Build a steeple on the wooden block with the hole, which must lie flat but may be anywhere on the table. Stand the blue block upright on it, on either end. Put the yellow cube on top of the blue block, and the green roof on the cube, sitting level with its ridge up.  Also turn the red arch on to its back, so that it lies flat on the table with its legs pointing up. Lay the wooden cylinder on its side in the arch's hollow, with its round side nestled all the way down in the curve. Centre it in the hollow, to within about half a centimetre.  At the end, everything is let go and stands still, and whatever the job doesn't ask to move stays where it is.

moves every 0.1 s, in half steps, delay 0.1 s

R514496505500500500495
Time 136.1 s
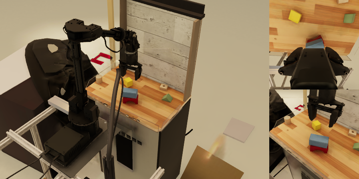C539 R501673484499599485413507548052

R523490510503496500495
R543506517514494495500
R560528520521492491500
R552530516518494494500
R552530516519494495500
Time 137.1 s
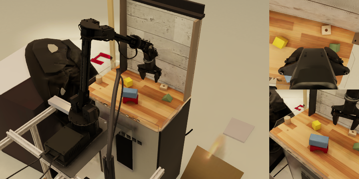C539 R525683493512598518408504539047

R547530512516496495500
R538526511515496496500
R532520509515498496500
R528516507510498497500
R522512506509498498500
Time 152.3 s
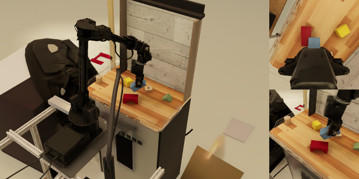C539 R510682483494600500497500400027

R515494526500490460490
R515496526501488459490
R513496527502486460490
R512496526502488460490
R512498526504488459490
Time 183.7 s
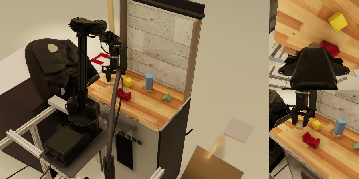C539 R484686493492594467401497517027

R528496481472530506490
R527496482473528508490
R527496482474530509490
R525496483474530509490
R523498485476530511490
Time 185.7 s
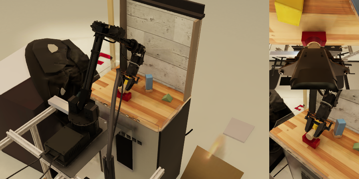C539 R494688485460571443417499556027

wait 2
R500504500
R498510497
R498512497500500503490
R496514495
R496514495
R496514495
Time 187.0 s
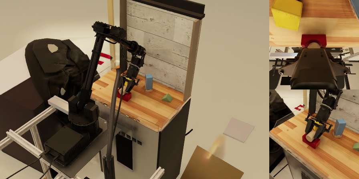C539 R494690485459571443418498557027

hold
hold
hold
R500500500500498500521
R500500500500500500521
R500500500498500501515
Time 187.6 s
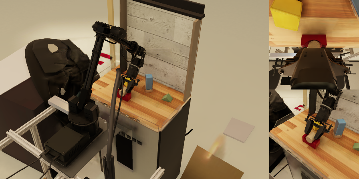C539 R494690485459571443418498557045

hold
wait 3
R501486504508504494500
R500472507516508488500
R503476520524512482500
R508480534529516475500
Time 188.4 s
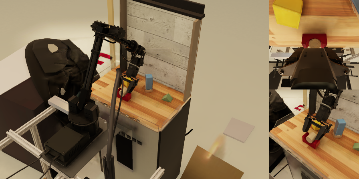C539 R494689485460575448419498559046

R508490537529516475500
R505496536528516474500
R505498539527514472500
R505500539525514473500
R502500542525512473500
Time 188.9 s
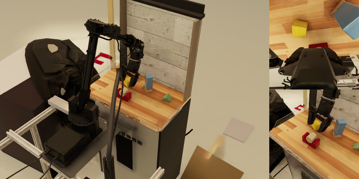C539 R498688494473593474430500571046

R499500538525512473500
R495498524515504483500
R497498520511504484500
R501500524514506482500
R499500521512504483500
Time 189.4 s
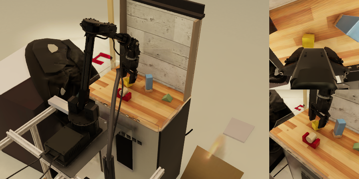C539 R499689502487599491438499579046

R498498514507502487500
R498502511506500491500
R498504511506500491500
R497508510504500489500
R497510510504498489500
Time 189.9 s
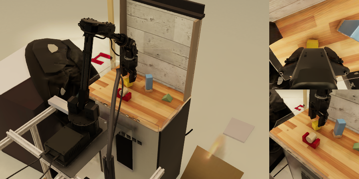C539 R499691505495600499442498582046

R495508506502498493500
R495502504
R497498502
R497498502
R496500501
hold
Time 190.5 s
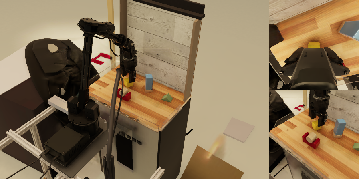C539 R499691506499600501443498582046

R497498502
hold
hold
hold
R502508499
R502518499
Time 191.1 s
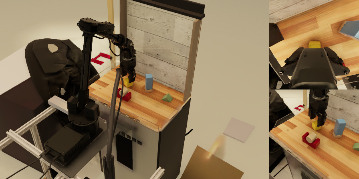C539 R499691506499600501442499581046

R502522499
R499524496
R499520496
R499518496
R500518497
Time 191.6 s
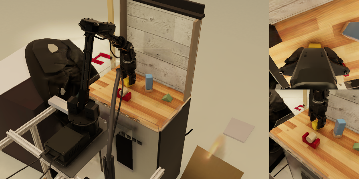C539 R499695507500600502442499581046

R502520496
R502514496
R499508496
R500504497
R500504497
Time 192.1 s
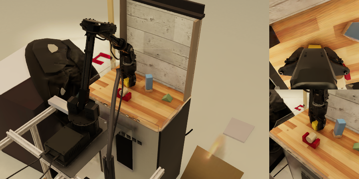C539 R499697506500600501442499582046

R500504497
R500504497
R500504497
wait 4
R500500500500502500464
R500500500500502500464
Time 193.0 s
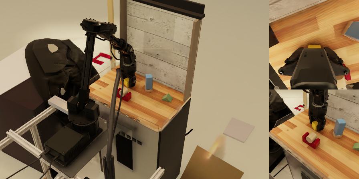C539 R499698506500600501442499582040

R500500500500500500478
R500500500500500500482
R500500500500500500482
R500500500500500500482
R500482500
R500462500500502500490
R506436501502516499490
R514414502505532496490
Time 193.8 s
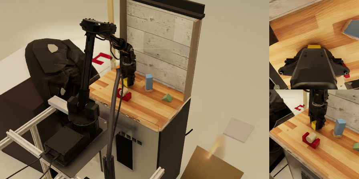C539 R498696505498600499444500583030

R532414496506536495490
R553420490506536495490
R569438482505538496490
R570454479504534495490
R557468482504526495490
